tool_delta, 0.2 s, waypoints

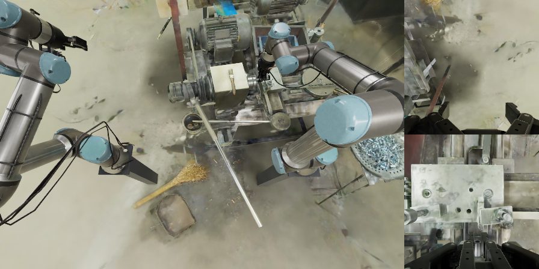R 296 908 652, 0 100 -1, 15 -1 -99, 14. L -532 642 619, 0 89 46, -100 -1 3, 88. Camera 1846, -2 94 34, 100 2 0

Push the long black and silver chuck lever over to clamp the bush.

R500501508500500500486
